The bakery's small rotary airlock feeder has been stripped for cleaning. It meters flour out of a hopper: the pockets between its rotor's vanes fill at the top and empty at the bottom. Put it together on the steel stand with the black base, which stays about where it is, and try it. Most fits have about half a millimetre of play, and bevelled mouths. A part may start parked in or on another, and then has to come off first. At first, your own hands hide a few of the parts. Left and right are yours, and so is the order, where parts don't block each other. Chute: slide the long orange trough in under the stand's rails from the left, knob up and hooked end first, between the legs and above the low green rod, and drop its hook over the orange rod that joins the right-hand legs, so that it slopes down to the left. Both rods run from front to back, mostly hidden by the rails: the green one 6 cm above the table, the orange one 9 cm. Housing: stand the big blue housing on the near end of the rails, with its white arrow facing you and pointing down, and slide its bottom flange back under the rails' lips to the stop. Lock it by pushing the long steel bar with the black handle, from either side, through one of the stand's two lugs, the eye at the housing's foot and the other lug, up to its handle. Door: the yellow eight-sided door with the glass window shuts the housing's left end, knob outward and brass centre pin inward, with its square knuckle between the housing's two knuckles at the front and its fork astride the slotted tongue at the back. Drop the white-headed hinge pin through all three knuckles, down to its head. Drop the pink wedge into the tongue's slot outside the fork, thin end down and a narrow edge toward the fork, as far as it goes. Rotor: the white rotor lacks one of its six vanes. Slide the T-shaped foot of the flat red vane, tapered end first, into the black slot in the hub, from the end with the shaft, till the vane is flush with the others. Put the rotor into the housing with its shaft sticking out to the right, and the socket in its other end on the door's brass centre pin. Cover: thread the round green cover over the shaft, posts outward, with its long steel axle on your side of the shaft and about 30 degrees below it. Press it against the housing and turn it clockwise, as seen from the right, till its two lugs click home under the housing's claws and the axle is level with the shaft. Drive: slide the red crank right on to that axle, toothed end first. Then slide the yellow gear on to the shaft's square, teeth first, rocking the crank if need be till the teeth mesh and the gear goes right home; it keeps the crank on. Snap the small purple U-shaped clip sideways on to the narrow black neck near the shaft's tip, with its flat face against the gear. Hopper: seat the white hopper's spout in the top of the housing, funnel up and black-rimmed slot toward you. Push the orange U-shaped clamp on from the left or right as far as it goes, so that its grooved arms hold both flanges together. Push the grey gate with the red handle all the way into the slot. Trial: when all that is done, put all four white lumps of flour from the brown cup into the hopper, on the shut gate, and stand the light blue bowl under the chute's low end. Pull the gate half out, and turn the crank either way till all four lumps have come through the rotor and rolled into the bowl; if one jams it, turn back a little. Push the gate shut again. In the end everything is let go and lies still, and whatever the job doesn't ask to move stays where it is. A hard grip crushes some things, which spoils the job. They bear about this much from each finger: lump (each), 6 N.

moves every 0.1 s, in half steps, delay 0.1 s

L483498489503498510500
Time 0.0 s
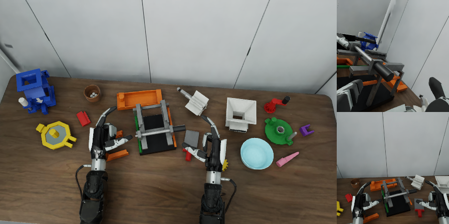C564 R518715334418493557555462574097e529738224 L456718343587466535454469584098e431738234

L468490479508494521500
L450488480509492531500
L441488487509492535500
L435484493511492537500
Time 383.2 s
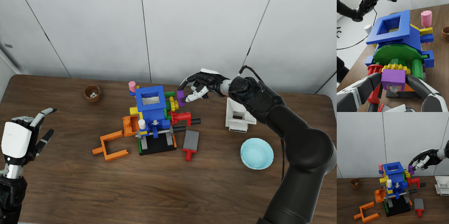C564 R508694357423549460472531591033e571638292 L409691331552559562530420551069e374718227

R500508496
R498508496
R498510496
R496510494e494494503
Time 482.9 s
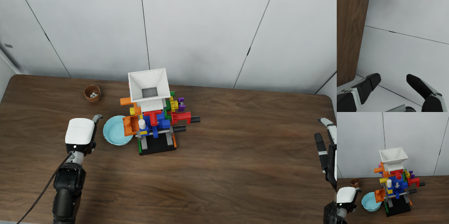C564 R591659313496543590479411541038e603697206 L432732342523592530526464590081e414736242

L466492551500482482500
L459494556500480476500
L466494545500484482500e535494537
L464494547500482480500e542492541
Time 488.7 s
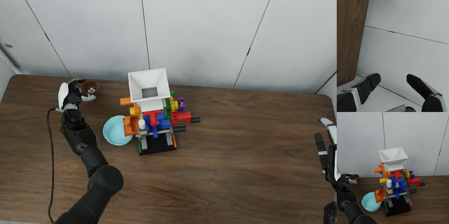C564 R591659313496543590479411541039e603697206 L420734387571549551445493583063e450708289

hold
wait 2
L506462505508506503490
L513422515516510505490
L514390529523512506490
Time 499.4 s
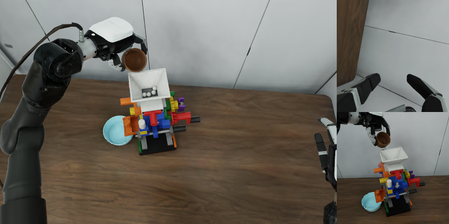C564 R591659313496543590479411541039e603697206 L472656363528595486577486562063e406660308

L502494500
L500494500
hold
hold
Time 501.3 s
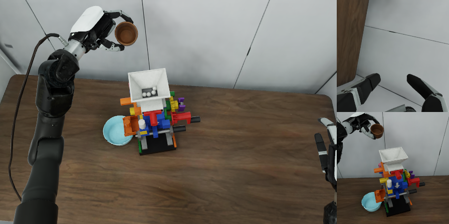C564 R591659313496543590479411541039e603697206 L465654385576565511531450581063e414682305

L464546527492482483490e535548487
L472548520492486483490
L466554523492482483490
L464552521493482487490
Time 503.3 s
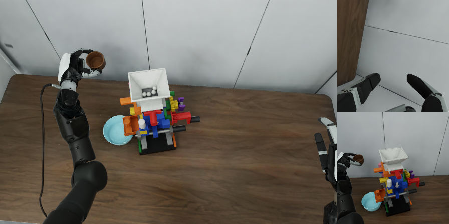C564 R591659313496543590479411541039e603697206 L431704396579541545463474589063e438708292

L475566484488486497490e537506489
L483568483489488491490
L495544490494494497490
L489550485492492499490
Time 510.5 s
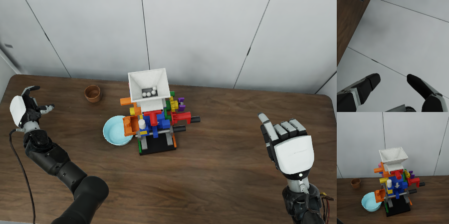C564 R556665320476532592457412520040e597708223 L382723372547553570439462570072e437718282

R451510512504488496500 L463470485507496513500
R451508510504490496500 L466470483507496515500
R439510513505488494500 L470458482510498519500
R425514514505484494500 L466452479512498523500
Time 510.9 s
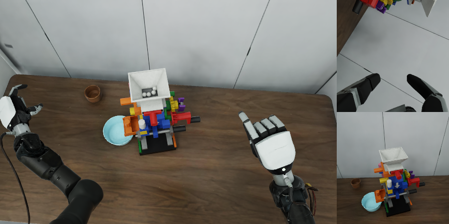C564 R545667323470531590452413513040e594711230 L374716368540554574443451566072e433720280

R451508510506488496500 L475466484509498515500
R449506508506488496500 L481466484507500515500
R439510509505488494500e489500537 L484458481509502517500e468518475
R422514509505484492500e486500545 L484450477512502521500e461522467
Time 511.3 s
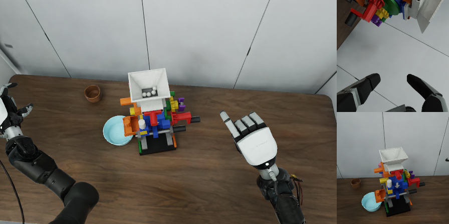C564 R534670325464529589447415507039e591713236 L370708365534553578449441563072e429722278

R448508506504490496500 L482470481507498515500
R450504504504490496500 L491476483505500516500
R438508503505488494500 L500466482508504517500
R424512502507484491500 L504456478512506521500e463518465
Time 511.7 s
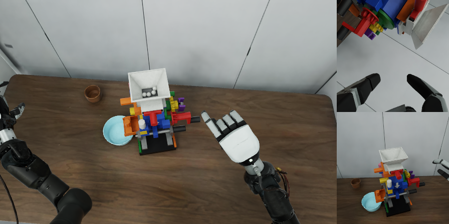C564 R522672326459529587443418500039e588713243 L368702362529553580457432560072e423725274

R446508501504488496500e491494531 L499468484509504515500e461516467
R448506498504488496500e495490531 L505478484503504516500
R437512495505486492500 L512474481505508516500
R427512494507486491500 L518464476510510519500e461514463
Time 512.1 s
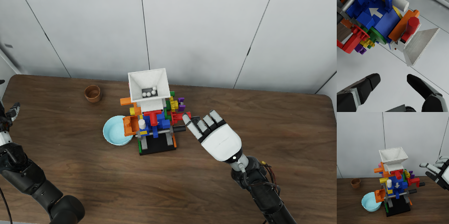C564 R511674326453528584440420493039e585714249 L369695358526551582468424557072e418727269

R450508496504490496500 L511476485505506514500e461512465
R449510488504488496500e488496525 L517484483503508514500
R440516483505486494500e486494527 L528482480503512516500
R428520480505484492500 L536476475506514520500
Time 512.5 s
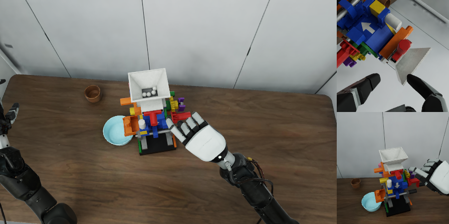C564 R500676324447528580437424485039e581714254 L372690355526550582479419555072e412729263

R453510488504490496500 L523484484505508512500e463506463
R479502494 L534490479503514512500e454508450
R496500498 L552494470502520518500
L544494472501516516500
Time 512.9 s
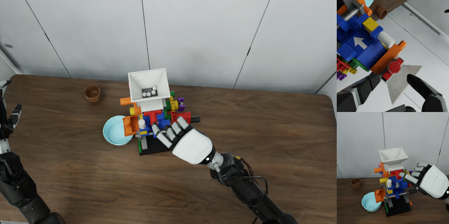C564 R492678322444528578436426481039e578714258 L379686351530550581493416554072e406730256

Re508490505 L550500472501518514500e464502451
Re508488505 L559504467501522512500e455500442
L555508467499520512500
L551516466497520510500
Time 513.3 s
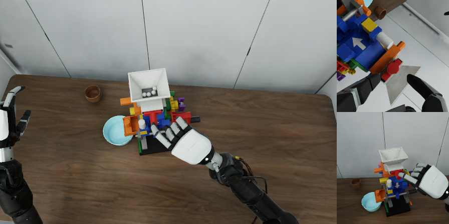C564 R491678322443528578436426480039e579713258 L390685345536552578508415553072e399731247

L557516463497522508500e463494447
L557516463497522508500e457490445
L536514475496514504500
L526514478496510502500
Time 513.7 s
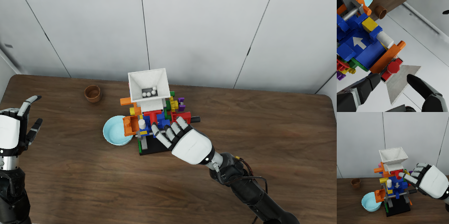C564 R491678322444527578436426480039e579713258 L400688339543555571521417552072e393730238

L526510478496510500500e471488468
L526510478496510500500e465484467
L521512482496508502500
L517510487496506500500
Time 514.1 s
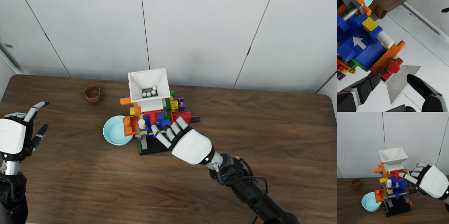C564 R491678322444527578436426480039e579713258 L405690335547557567525419552072e389728233

L513506489498506498500
L513502489500506500500e475486484
L511504491e470482482
L511506491498504500500
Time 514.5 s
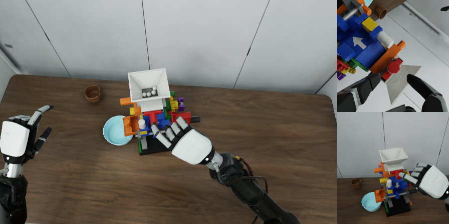C564 R491678322444527578436426480039e579713258 L408691332549558565528419552072e387727230

L511508491496504498500
L505502494
hold
hold
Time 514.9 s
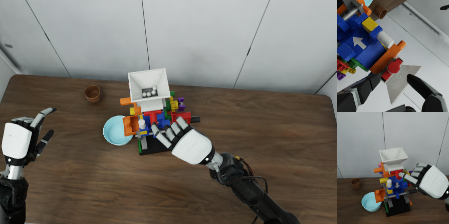C564 R492678322444527578436426480039e579713258 L409691331551559563529420552072e384725229

hold
hold
hold
hold
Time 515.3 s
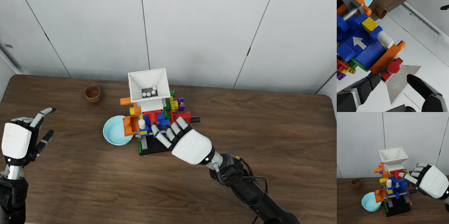C564 R492678322444527578436426480039e579713258 L409691331551559563528420552072e384725228

hold
R493504511
R486508521498500500500
R488506519
R485504513
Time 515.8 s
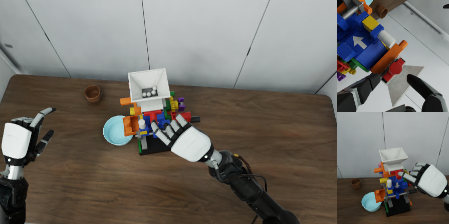C564 R491679325444528578436426481039e578713260 L409691331551559563528420552072e384725228

R485504513
R485506513
R489504509
R491504507
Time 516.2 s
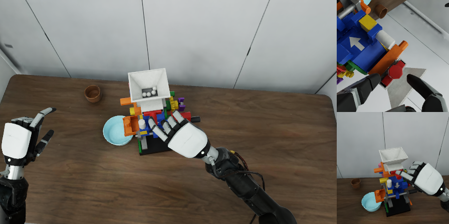C564 R489680327444528578436425481039e576713262 L409691331551559563528420552072e384725228

R489504509
R491504507
R489504507
R489504509
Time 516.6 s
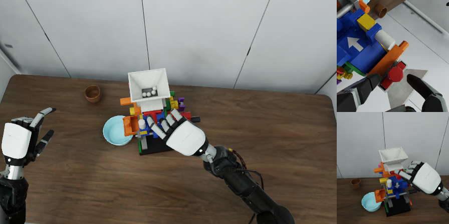C564 R488680329444528578436425481039e575713263 L409691331551559563528420552072e384725228

R490504505
R492502501498498498463
R494502499500498498463
R496502498500500500486
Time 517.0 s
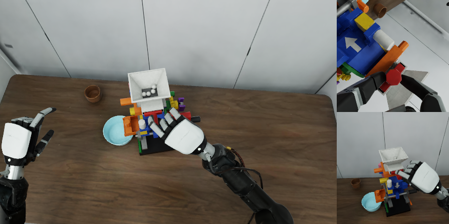C564 R487680330444528578436425481019e574713264 L409691331551559563528420552072e384725228

R496504498498500500487
R496504500498500498487
hold
hold
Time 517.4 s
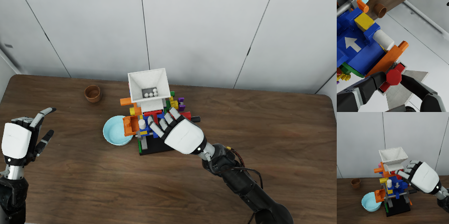C564 R487680330444528578436425481019e574713264 L409691331551559563528420552072e384725228

R498504498
hold
hold
hold
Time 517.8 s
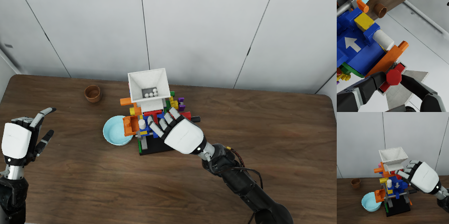C564 R487680330444528578436425481019e574713264 L409691331551559563528420552072e384725228

R501502490
R502502478
R503502470
R503500466
R503500468
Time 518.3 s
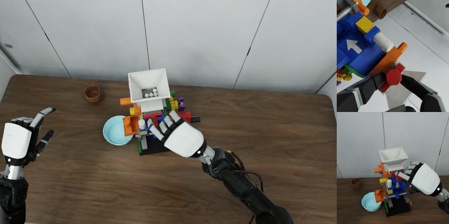C564 R487680327445529578436425482019e574714262 L409691331551559563528420552072e384725228

R504500472
R504500476
R504500478
R504498478
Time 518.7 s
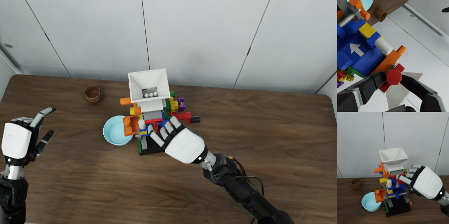C564 R487680323444529578436425482019e576715259 L409691331551559563528420552072e384725228

R504498478
R504498482
R503498488
R503498492
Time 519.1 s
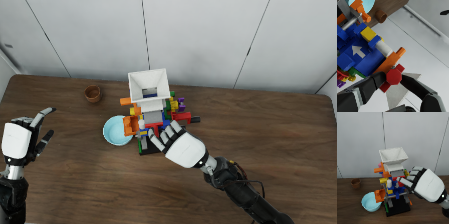C564 R488681320444529578436425482019e577715258 L409691331551559563528420552072e384725228

R503498494
R502498496
R502498496
R502498496
R502498498
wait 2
R502498500502500502530
R502498500502500502530
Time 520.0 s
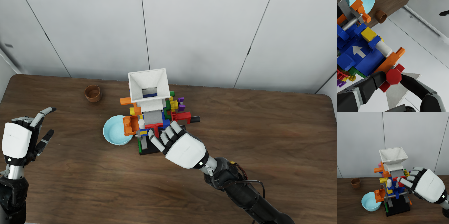C564 R488681320444529578436426482019e577715257 L409691331551559563528420552073e384725228

R502498500500500500517
R502500504500500500506
hold
hold
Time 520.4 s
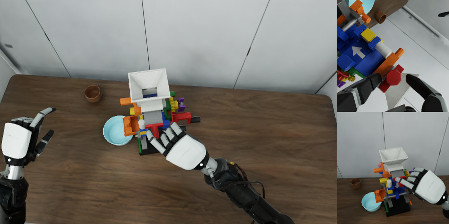C564 R488681319444528577436426481036e577715257 L409691331551559563528420552073e384725228

hold
R511494487
R518490474
R520490470
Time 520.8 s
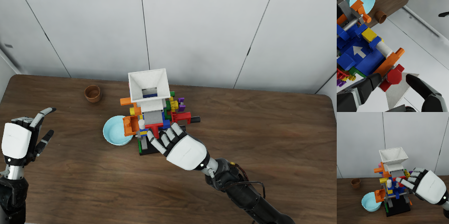C564 R489680318443528578436426480036e578715256 L409691331551559563528420552073e384725228

R513496485
R511498489
R513496489
R513494487
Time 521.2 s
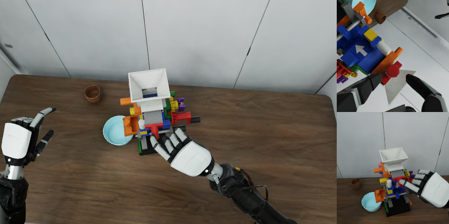C564 R491679314443528577436426479036e581714253 L409691331551559563528420552073e384725228

R511496489
R511496489
R511496491
R511496491
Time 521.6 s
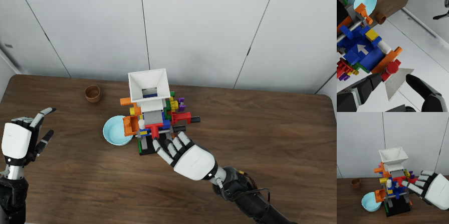C564 R493678311443528577436426479036e583714251 L409691331551559563528420552073e384725228

R508498495
R504500500
R504500502
R504500504
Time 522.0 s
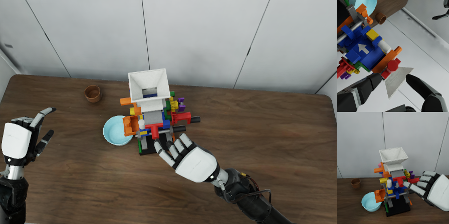C564 R494678310443528577436426479036e584713250 L409691331551559563528420552073e384725228

hold
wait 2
R513498509487500507496
R525496516473500514500
R532502527471502514500
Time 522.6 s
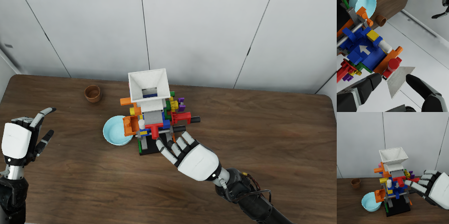C564 R495677311441531575439422485036e585713250 L409691331551559563528420552073e384725228

R531512534471500513500
R531522535469500513500
R531526535469500513500
R531530530469500513500
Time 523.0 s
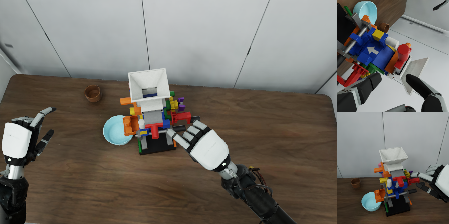C564 R501679317437540567449414503036e587712249 L409691331551559563528420552073e384725228

R531532530469500513500
R530534528469500513500
R532536527471502514500
R534538527471504514500
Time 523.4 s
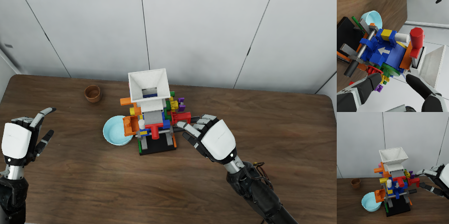C564 R507685323432547556458412522036e588711247 L409691331551559563528420552073e384725228

R534540527469504517500
R537542529471506516500
R537544531471506516500
R537546531471508518500
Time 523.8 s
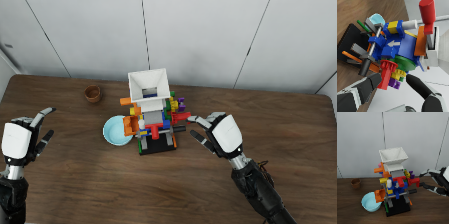C564 R514692329428549548470414542036e588712245 L409691331551559563528420552073e384725228

R535546533473508518500
R533546531475510518500
R526542528479508516500
R520534520483506513500
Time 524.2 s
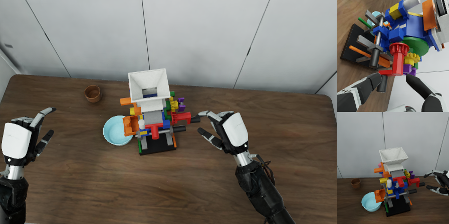C564 R522700335424548544483421558036e587714243 L409691331551559563528420552073e384725228

R515528517487506511500
R509520513491506509500
R507518511493504507500
R505516510495502506500e498500504
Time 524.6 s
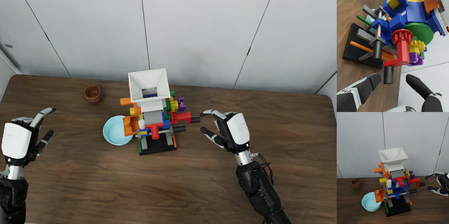C564 R525705338423547543491425566036e586715242 L409691331551559563528420552073e384725228

R505514510495502506500
R505512508494502504500
R505506508496502504500
R505506508496504504500
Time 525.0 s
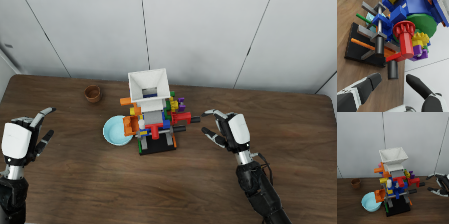C564 R526709339422546542494428570036e586716242 L409691331551559563528420552073e384725228

R503504506
R498502504
hold
hold
